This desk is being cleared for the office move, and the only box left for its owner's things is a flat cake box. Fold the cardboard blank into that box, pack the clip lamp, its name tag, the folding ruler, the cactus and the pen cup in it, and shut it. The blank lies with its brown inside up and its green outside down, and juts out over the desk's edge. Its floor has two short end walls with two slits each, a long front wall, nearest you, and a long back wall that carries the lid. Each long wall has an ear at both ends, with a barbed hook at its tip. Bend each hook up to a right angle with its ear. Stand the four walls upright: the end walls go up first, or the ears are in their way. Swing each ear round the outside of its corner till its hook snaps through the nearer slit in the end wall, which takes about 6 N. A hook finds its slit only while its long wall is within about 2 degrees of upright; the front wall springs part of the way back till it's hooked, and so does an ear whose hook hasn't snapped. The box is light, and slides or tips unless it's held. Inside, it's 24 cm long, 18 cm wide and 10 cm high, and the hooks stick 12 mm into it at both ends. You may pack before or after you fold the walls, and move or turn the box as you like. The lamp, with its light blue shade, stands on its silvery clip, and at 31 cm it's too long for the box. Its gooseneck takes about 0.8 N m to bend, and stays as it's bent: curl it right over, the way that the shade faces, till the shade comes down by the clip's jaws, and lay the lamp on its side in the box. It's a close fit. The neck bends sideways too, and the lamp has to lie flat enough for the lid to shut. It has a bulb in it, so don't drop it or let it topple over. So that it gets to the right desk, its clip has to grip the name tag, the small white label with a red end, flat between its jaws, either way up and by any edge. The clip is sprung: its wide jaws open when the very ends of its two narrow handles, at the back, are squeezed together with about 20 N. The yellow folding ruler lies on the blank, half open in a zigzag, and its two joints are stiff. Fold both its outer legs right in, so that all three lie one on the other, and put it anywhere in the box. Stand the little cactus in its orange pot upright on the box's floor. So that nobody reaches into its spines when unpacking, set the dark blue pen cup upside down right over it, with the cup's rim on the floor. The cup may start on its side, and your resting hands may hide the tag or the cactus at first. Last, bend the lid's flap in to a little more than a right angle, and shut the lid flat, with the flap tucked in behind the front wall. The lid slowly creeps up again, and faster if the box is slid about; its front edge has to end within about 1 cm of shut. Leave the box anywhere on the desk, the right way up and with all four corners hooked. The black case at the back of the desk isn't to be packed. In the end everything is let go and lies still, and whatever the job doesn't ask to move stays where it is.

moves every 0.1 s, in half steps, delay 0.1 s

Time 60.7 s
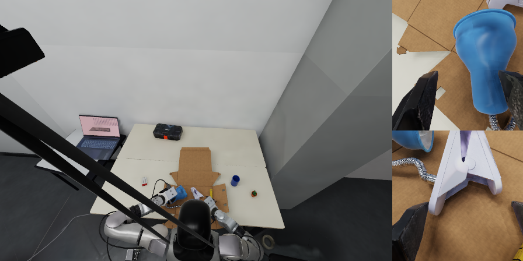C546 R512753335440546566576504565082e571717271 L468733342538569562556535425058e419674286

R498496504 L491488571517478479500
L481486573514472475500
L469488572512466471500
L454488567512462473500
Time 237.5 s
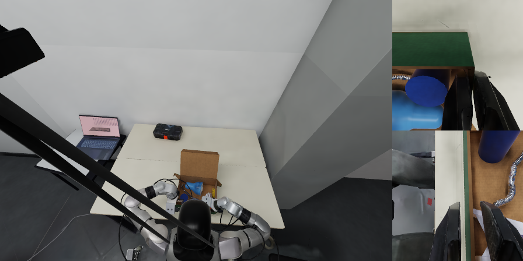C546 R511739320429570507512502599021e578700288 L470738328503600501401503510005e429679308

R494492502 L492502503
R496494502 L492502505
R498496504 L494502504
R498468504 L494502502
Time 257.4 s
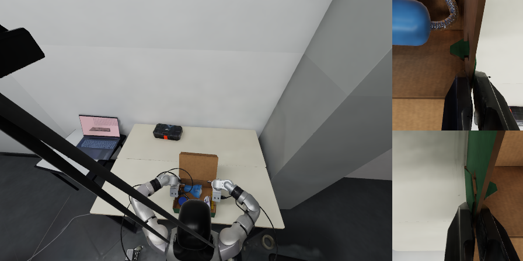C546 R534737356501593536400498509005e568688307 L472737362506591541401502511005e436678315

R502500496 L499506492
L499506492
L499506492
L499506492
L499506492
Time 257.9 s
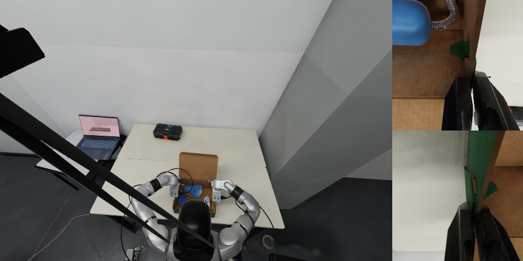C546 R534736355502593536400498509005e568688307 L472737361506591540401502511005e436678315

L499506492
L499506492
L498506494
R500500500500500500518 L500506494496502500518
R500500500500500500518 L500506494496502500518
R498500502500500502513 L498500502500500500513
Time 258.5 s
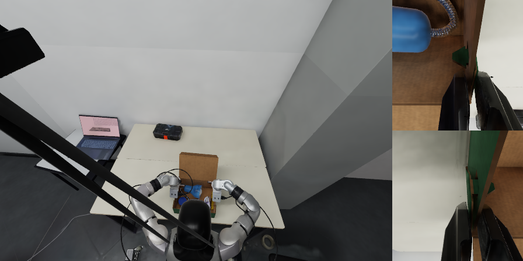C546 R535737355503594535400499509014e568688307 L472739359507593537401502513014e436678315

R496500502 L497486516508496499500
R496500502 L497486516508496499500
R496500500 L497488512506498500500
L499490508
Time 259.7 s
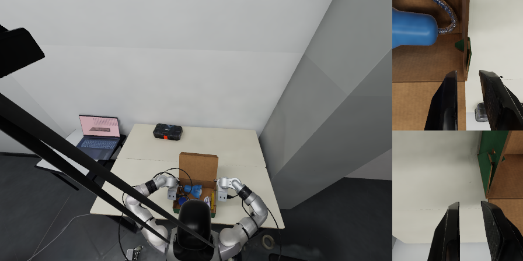C546 R542723351502593536401498510022e574680301 L471728352506592538401502512021e432673310

R540468471501502508524 L503522432494502498500
R529470478501508514524 L505542452494502500500
R512468495502516526514 L502558474
R498466506500522534500 L497564488
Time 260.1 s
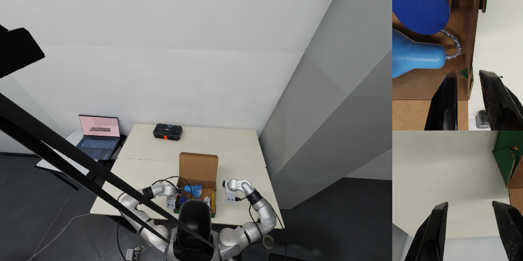C546 R550716347499593537401494514045e578675293 L471732342507593535401503512021e428674306

R483468521501526538500 L500546494498500500478e499530508
R476466530503530540500 L500524498498500500478e498520504
R472468534503530540500 L502506500500502500490
R474468534503530540500 L504502500
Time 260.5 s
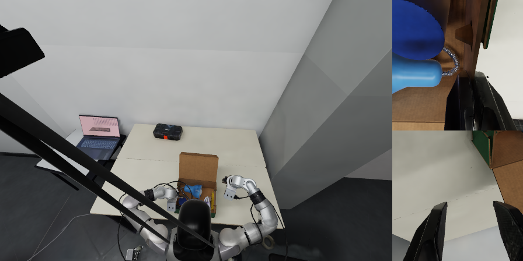C546 R548711350486591539408473527046e578675292 L471738341506594534401503511002e428678306

R478468534501530540500 L502502498
R480466533501530540500 L502504498
R482466533499530538500 L502504496
R484466533499532538500
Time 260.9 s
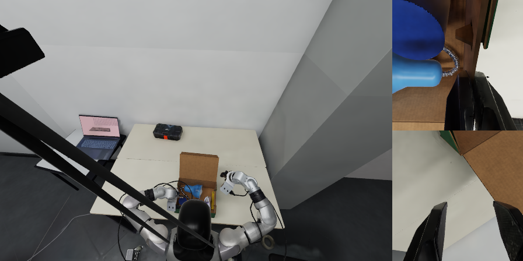C546 R544706355473586543422454542046e578675294 L471738342507593535401503512002e428678307

R488466533497532540500
R492466533497532540500
R494466532497530540500
R494466532497530538500
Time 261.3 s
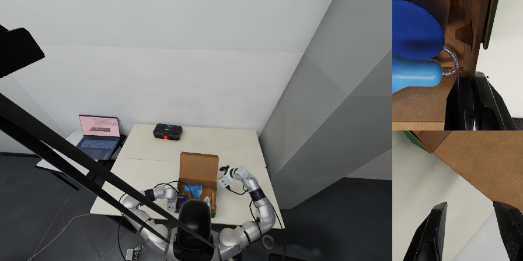C546 R542700361461579548445438557046e577676295 L471738342507593535401503512002e428678307

R498468530495530538500
R500468530493530539500
R502470528491530539500
R502472528491530539500
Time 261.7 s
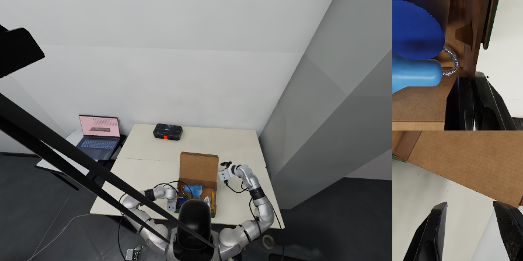C546 R542696365455572552467432566046e577676296 L471738342507593535401502512002e428678307

R506474528491530539500
R506474526491530539500
R508476524488530537500
R507480522486528537500
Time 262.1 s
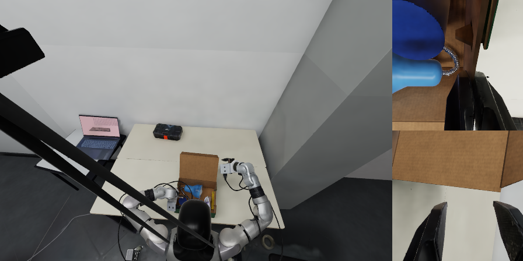C546 R543693370449565556495433574046e576677298 L471738342507593535401502512002e428678307

R507484522484528537500e493512515
R507484520483526537500e493512515
R509486517481526537500
R513490513480526535500
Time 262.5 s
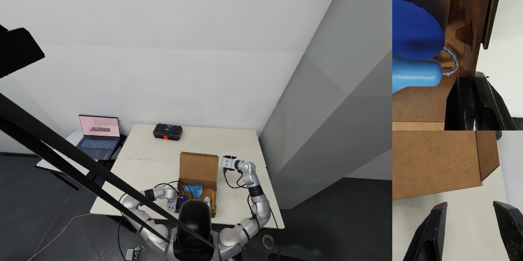C546 R544691373445559559521441578046e575678300 L471738342507593535401502512002e428678307

R509494509480526535500
R505494510480524535500
R503498508476522536500
R503502508474522536500
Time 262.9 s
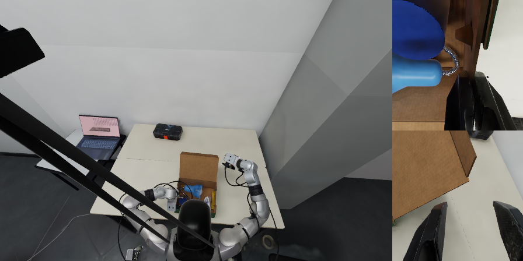C546 R545691375442555560546461580046e574679301 L471738342507593535401502512002e428678307

R502500506474522536500
R500502504474520536500
R498504500472518536500
R494504496472518534500
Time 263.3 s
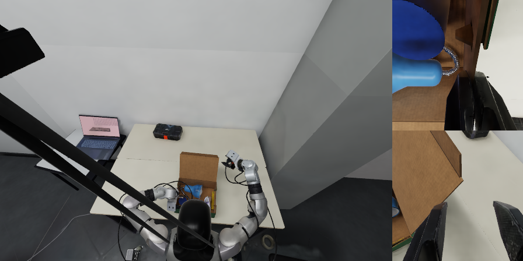C546 R545692375438552559562485577046e572679303 L471738342507593535401502512002e428678307

R490504495470516534500
R487504493470512532500
R487506491470510532500
R487506489472508528500
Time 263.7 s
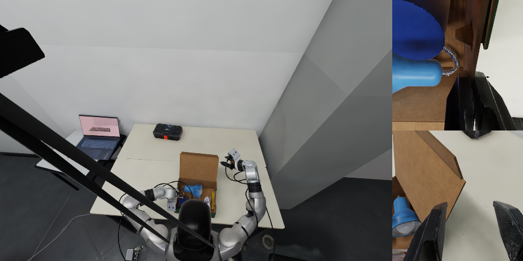C546 R544693374434550556569510572046e571679305 L471738342507593535401502512002e428678307

R487504489478506524500
R487504491479506521500
R485504489478506524500
R487506491477506522500
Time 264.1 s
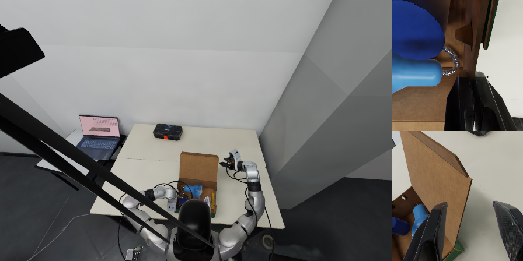C546 R542694372430548553569527567046e570679305 L471738342507593535401502512002e428678307

R491502493487504513500
R496500496494502504500
R496498498
hold
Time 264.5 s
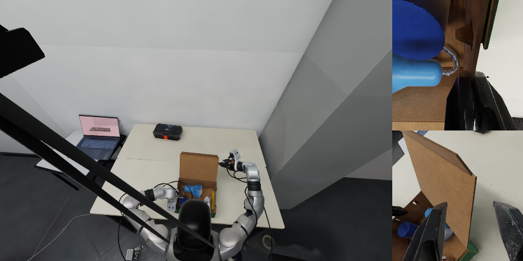C546 R541695371428546552569537562046e570680306 L471738342507593535401502512002e428678307

hold
hold
R477514514
R458530527
R450532525506496500490
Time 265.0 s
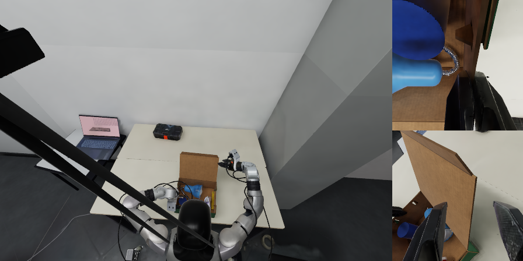C546 R537697373428547551568538563046e569681307 L471738342507593535401502512002e428678307

R459524517510496501490
R471502490522486502494
R476482468530474504500
R485472453538468505500
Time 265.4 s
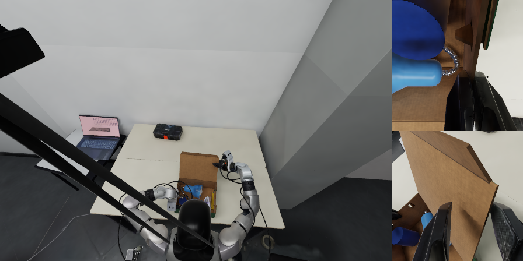C546 R532701374425544550565534568036e568685308 L471738342507593535401502512002e428678307

R480466449540466505500
R476466445540462505500
R474468442538460503500
R474472442540458501500
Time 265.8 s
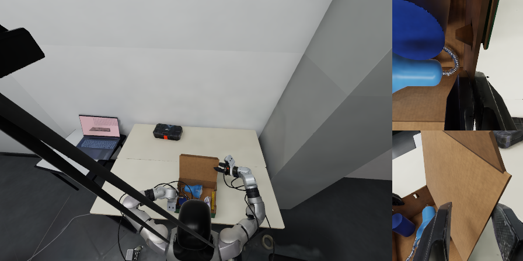C546 R532699367418534546554519582036e574689301 L471738342507593535401502512002e428678307

R476476442540458501500
R478482441540458499500
R480486439540458495500
R480494437540458493500
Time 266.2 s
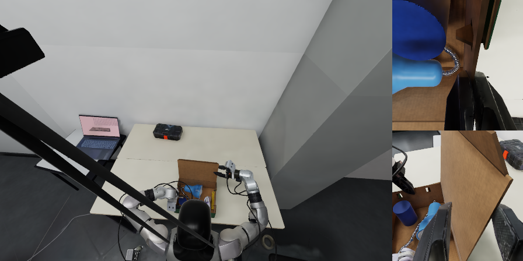C546 R530697359410525534535497594036e576692296 L471738342507593535401502512002e428678307

R482500435538460491500
R488502441539470491500
R490502449538478491500
R491500457532484494500
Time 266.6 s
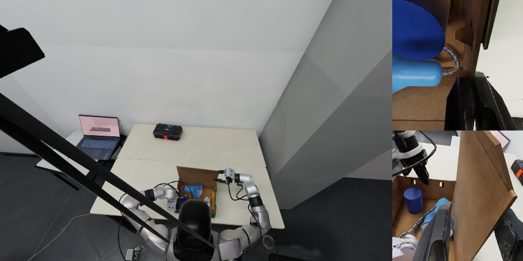C546 R528698351406524524519479596036e578694292 L471738342507593535401502512002e428678307

R492500466528490496500
R492500470524494498500
R496500476520496497500
R496500476518496497500
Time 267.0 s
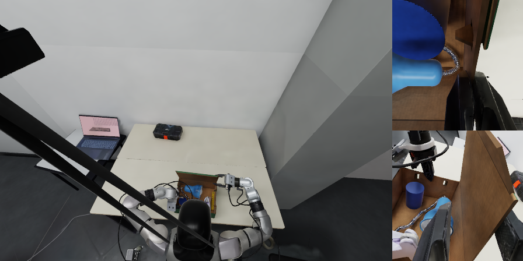C546 R528699346405522523515465593036e579696288 L471738342507593535401502512002e428678307

R497500478518496497500
R497502478518496497500
R497502480514496497500
R497500486510496497500
